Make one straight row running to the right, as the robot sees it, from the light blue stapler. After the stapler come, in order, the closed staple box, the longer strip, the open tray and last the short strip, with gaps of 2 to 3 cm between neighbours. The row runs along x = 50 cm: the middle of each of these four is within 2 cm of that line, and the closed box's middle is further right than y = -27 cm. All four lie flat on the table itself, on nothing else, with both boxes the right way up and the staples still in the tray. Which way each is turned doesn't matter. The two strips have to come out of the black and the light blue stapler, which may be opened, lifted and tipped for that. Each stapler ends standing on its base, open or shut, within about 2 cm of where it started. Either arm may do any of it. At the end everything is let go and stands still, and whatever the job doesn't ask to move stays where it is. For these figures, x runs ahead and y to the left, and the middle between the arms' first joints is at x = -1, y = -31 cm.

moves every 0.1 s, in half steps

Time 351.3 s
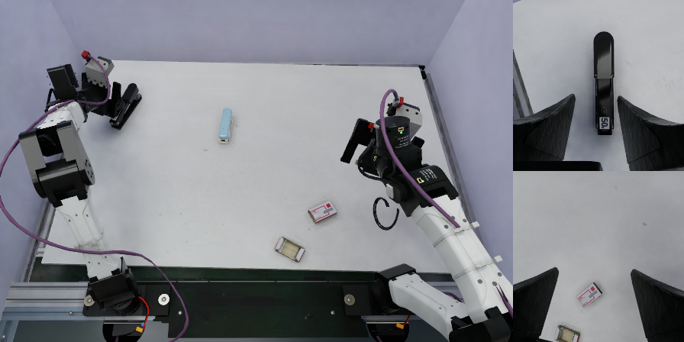C560 R569681371508558581595520477094 L398717440529554579593504463054

L507542495491496498500
L507534495493496496500
L506530497494496497500
L506526497494496497500
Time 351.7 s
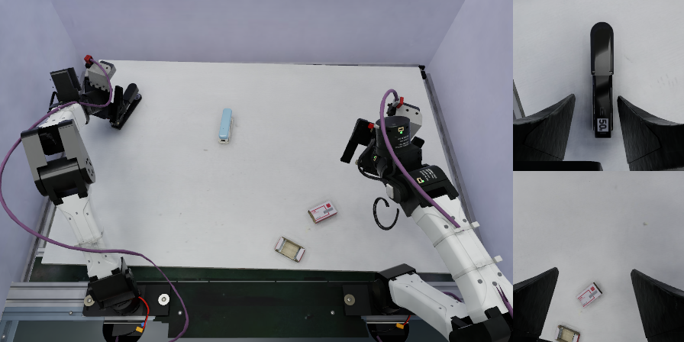C560 R569681371508558581595520477094 L399721440530556578593502463054

L506526497494496497500
L507528495494496497500
L507528495494496497500
L508526497494496497500
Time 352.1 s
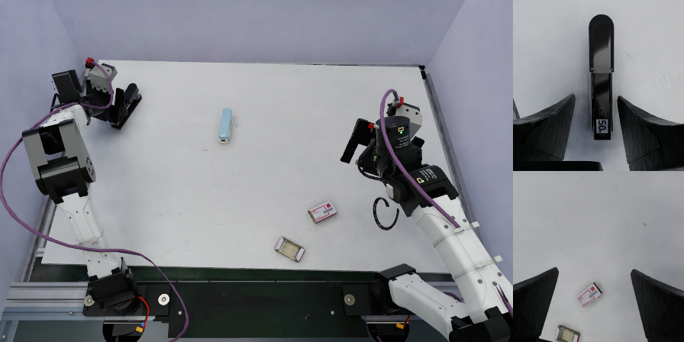C560 R569681371508558581595520477094 L399724439530557576593501463054

L506522497496496499500
L506518497496496499500
L504512498
L506508500
